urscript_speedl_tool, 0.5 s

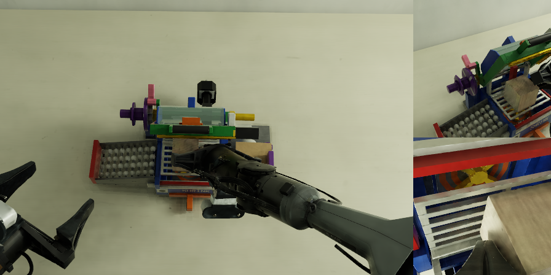R 23 747 309, -32 76 56, -94 -33 -9, 0. L -187 574 179, 49 32 81, 86 1 -52, 99. Camera 849, 3 91 42, 100 -4 0

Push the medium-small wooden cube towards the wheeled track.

speedl(in_tool([0.008, 0.088, 0.029, 0.00, 0.00, 0.00]), a=5) # right
rq_move(255) # right
speedl(in_tool([0.000, 0.000, 0.000, 0.00, 0.00, 0.00]), a=5) # left
rq_move(0) # left
